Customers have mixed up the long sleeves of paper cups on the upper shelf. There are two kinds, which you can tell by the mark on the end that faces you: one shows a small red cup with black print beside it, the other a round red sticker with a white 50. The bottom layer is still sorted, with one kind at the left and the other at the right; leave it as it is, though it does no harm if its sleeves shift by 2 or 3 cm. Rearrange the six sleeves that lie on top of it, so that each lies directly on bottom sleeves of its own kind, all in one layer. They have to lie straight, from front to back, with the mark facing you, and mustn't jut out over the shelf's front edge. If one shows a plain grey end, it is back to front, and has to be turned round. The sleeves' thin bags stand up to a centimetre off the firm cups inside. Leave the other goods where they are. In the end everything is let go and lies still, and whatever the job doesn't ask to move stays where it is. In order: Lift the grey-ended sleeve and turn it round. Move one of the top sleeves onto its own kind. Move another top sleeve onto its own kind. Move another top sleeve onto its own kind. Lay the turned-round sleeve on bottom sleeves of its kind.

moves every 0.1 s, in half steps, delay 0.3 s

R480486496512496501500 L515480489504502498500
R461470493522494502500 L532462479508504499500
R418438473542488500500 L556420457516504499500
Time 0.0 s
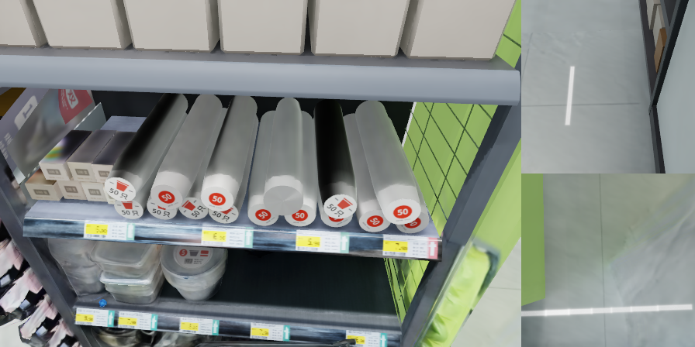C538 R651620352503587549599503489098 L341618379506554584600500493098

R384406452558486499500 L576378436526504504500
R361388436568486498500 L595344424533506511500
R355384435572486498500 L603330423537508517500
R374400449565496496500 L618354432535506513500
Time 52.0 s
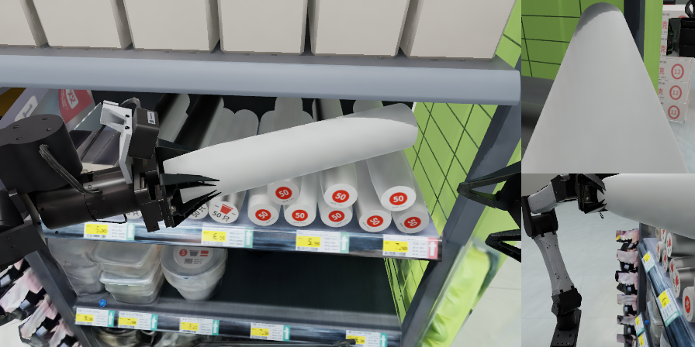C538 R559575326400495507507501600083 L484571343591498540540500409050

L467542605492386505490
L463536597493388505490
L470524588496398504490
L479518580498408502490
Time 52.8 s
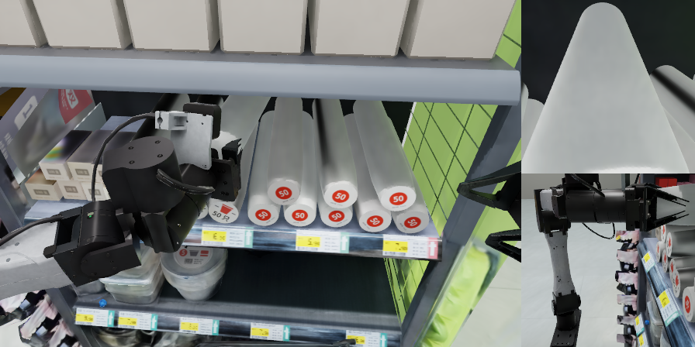C538 R559575326400495507507501600083 L483576368525498597597494475050

L505612557490490517490
L510610547490494517490
L513594531491498515490
L510584523491500515490
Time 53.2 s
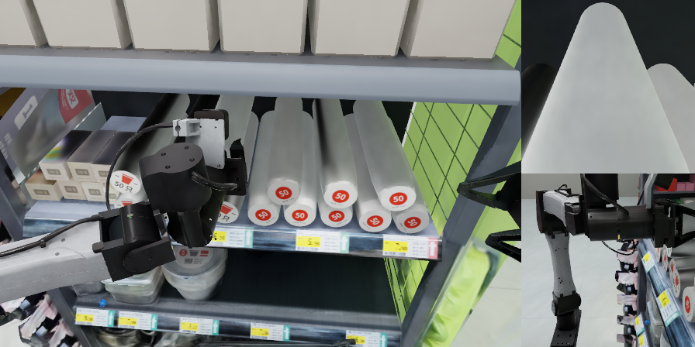C538 R559575326400495507507501600083 L481585379510498599599494489050

L509564515491500513490
L507552513493498509490
L507544513495498510490
L507544513495498510490
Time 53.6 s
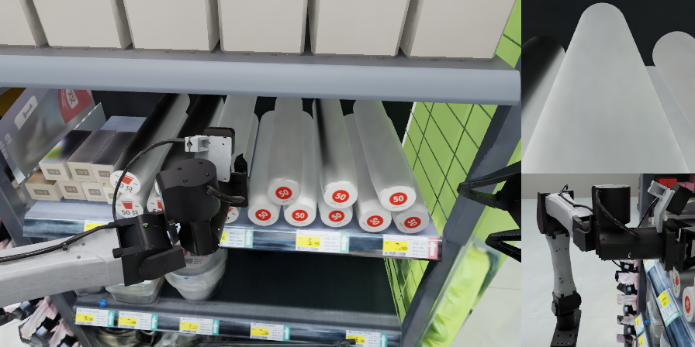C538 R559575326400495507507501600083 L481593381510501599599497490050

L507544513493498511490
L507546513493498511490
L505538510495498510490
L503526506497498508490
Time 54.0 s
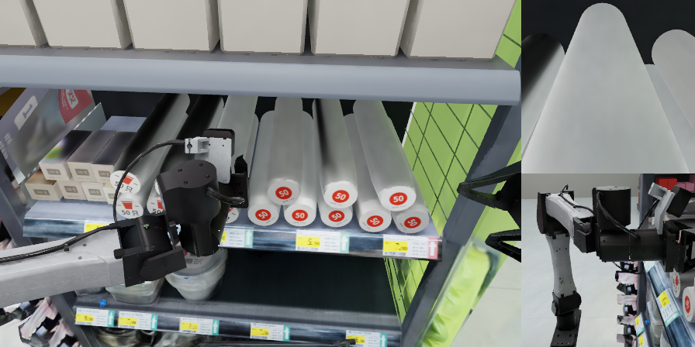C538 R559575326400495507507501600083 L482594382510501599599497490050

L500510502
hold
hold
L498500500500500500522
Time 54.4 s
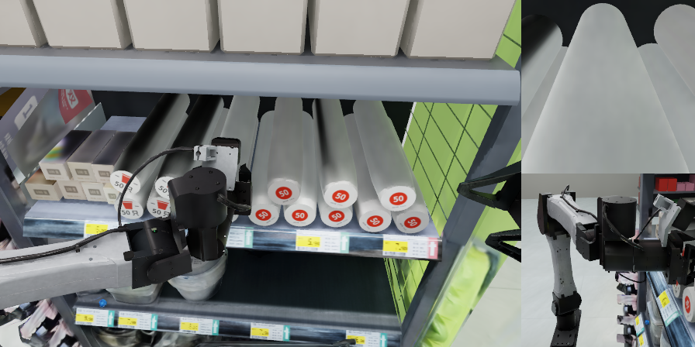C538 R559575326400495507507501600083 L482599383510504599600501490050

L498500500500500500522
L498500500500500500516
hold
hold
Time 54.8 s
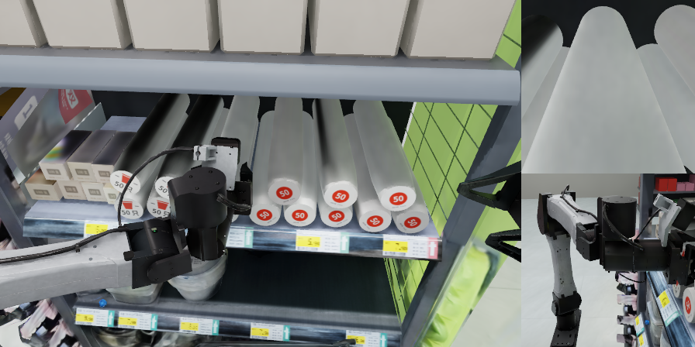C538 R559575326400495507507501600083 L482599383509503599600500491062

hold
L492502473500496502500
L484500448500492502500
L477498418500490502500
L473492397500488500500
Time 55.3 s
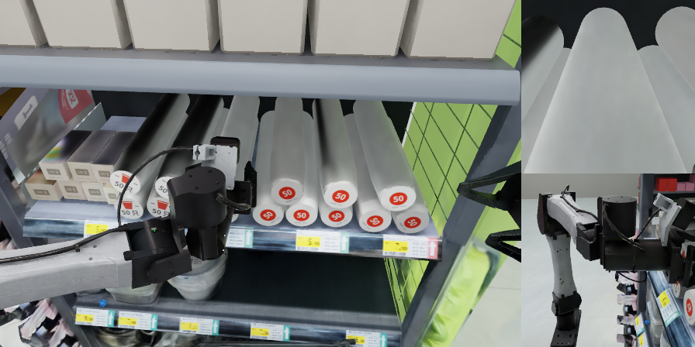C538 R559575326400495507507501600083 L482599383509503600600500491070

L465486376502488498500
L460486364502488496500
L460490384502492498500
L460490412502494498500
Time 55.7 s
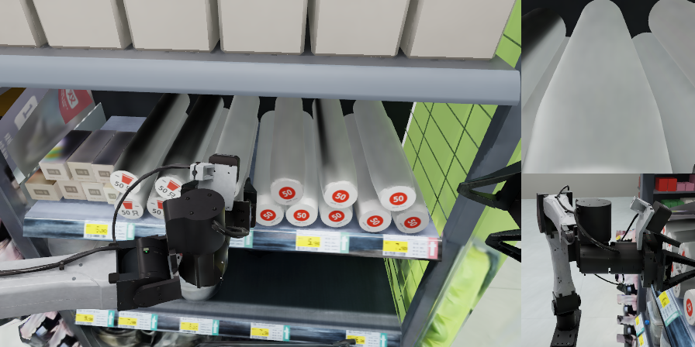C538 R559575326400495507507501600083 L482599367509503600600502491070

L466494453500492500500
L476494478500494502500
L483494490500494498500
L489492493
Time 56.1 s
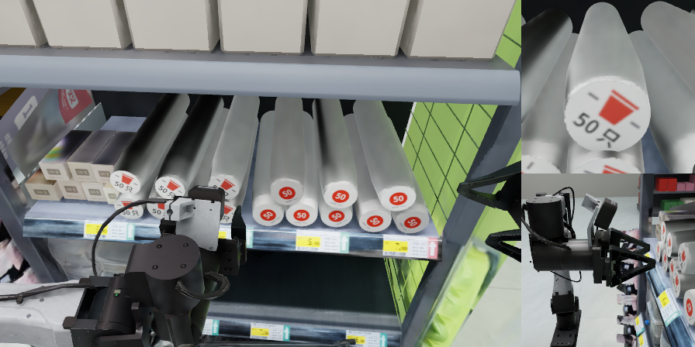C538 R559575326400495507507501600083 L478598351510502599599501490070

L491494493
L493496493
L495496493
L496498496
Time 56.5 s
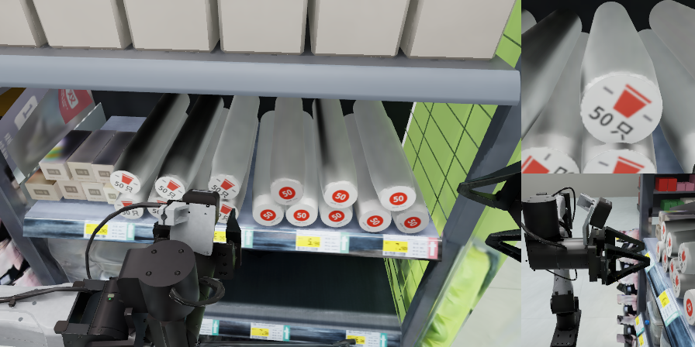C538 R559575326400495507507501600083 L477597351508502600600501492070

hold
hold
hold
hold
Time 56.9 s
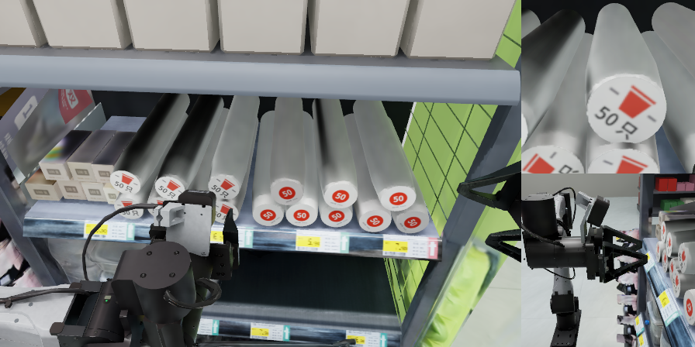C538 R559575326400495507507501600083 L476597350507502600600500493070

hold
hold
hold
hold
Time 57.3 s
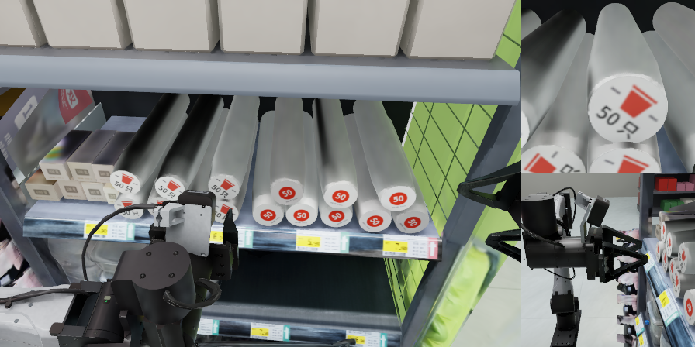C538 R559575326400495507507501600083 L476597350507502600600500493070

hold
hold
hold
hold
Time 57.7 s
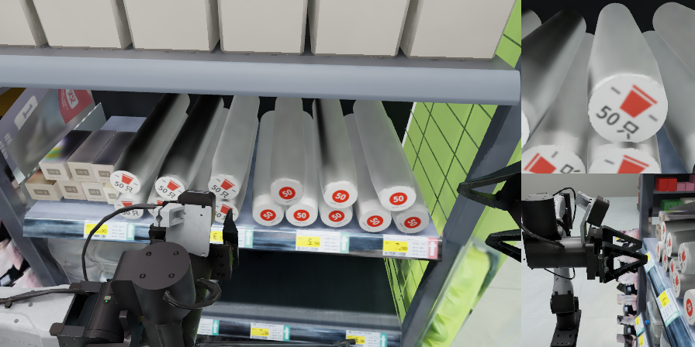C538 R559575326400495507507501600083 L476597350507502600600501493070

hold
hold
hold
hold
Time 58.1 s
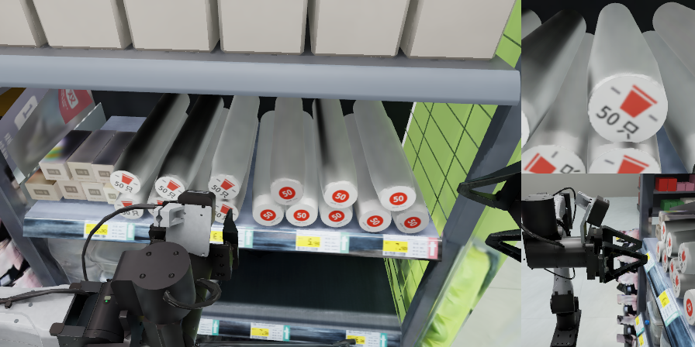C538 R559575326400495507507501600083 L476597350507502600600501493070

done
